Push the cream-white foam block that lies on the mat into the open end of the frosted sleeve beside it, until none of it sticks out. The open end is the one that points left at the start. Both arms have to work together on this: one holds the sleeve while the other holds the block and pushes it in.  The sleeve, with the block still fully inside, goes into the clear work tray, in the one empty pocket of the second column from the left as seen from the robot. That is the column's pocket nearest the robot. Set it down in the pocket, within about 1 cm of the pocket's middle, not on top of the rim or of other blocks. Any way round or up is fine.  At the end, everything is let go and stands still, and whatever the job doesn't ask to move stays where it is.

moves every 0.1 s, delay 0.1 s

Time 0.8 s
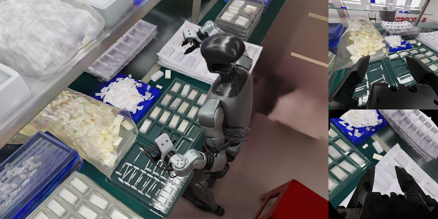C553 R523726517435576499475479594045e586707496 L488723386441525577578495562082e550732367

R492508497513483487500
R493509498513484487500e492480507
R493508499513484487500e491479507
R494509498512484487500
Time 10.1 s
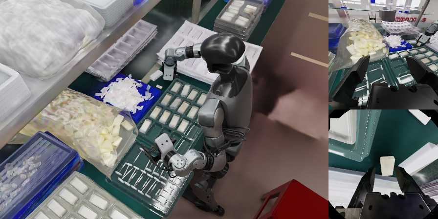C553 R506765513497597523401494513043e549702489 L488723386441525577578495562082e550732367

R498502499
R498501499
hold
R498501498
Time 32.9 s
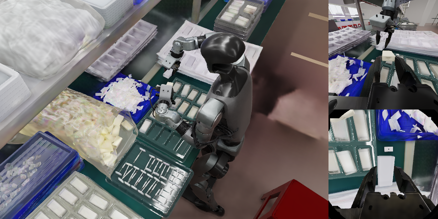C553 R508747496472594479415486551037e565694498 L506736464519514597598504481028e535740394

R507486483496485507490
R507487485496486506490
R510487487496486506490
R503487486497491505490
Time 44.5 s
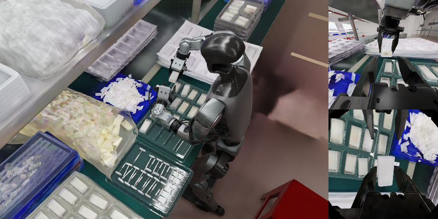C553 R511742484470590468408482534037e571693500 L508738471533494594594507467043e530739398

L481500484500492495500e503501493
L472501473499488493500e505502489
L465501463498484492500e507502485
L459500452498481491500e508502482
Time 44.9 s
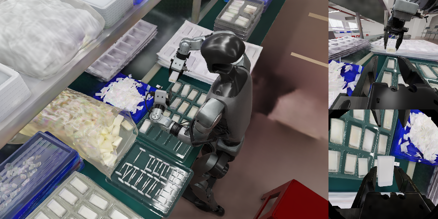C553 R511742484470590468408482534036e571693500 L500738463521494598598499479043e532739395

L458500442497478491500e510502479
L459498432497476491500e512501477
L464495425496475492500e514499475
L470492419495475493500e515498474
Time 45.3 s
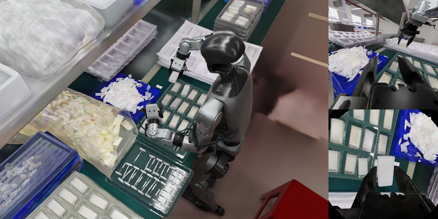C553 R511742484470590468408482534036e571693500 L486739441493497600599488507043e536739387

L478489417494475495500e516496473
L487485418493476497500e517494474
L495482422492478498500e517493474
L502479428490480499500e516491475
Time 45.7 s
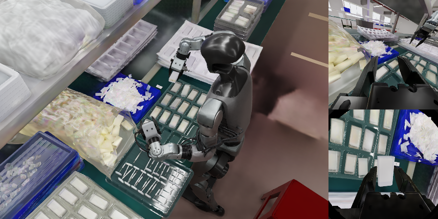C553 R511742484470590468408482534036e571693500 L481735413466506594592484535043e542738378

L507477436489482500500e516490477
L511477445489484500500e515489479
L513479454489486500500e514489482
L513481463490488500500e513490484
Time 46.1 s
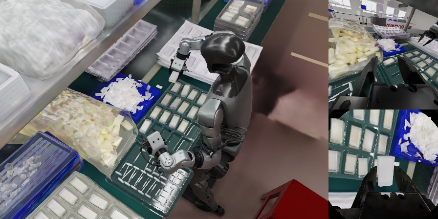C553 R511742484470590468408482534036e571693500 L484728394449517584584490553043e547735371

L512484471491490500500e510491487
L510488479492492500500e508492490
L506493485494495499500e505495493
L503497491496497499500e503497496
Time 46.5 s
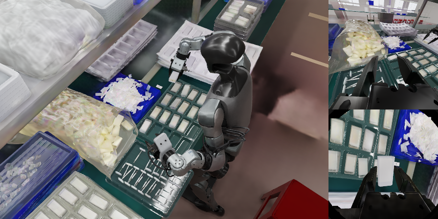C553 R511742484470590468408482534036e571693500 L488723387442524578579495561043e550732368

L501500494
L501501495
L500502495
L500502495
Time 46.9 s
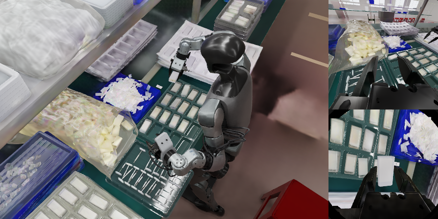C553 R511742484470590468408482534036e571693500 L488722387442525578579495561043e550732367

L500502496
L500501497
L500501498
hold
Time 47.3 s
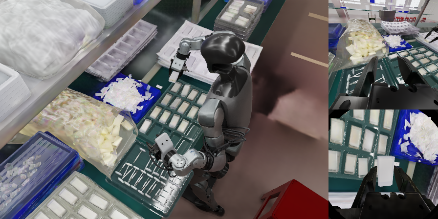C553 R511742484470590468408482534036e571693500 L488723386441526577579495562043e550732367

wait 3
R504501485496501499490
R509501471492502498490
R513501459488503496490
R510500472491503497490
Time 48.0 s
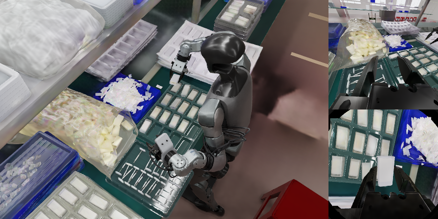C553 R513742476472588461408486536036e572694500 L488723386441526577578495562043e550732367

R510500472491503497490
R511500467490503497490
R514501459488503497490
R510500471491502498490
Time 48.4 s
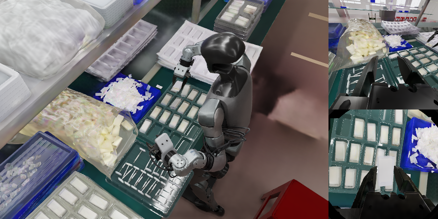C553 R517742466473584453409493541036e572696500 L488723386441526577578495562043e550732367

R510500471491502497490
R510500467490503497490
R514501458487503496490
R511501471491502497490
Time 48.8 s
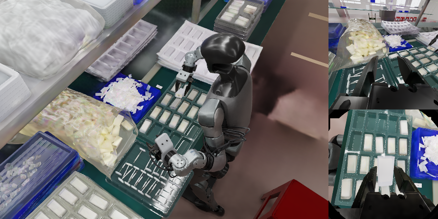C553 R520743455473578444411501545036e572699499 L488723386441526577578495562043e550732367

R511501471491502497490
R512501467490503497490
R516501458488503496490e497528490
R512500471492502497490e498521492
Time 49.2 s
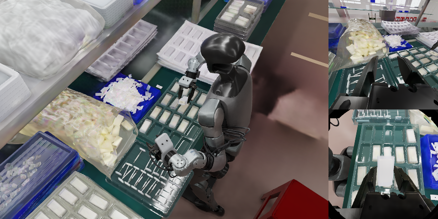C553 R523743444473572436412510547036e571704497 L488723386441526577578495562043e550732367

R511503473495501498490
R511506471496501498490
R515508462494500497490
R514507473496500497490
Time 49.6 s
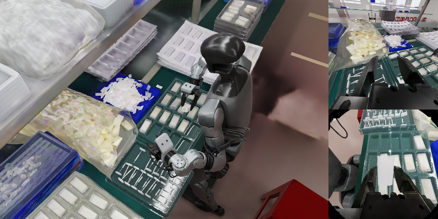C553 R526743433473568432414514548036e569712493 L488723386441526577578495562043e550732367

R513508478
R512509480
R513508478
R512508482
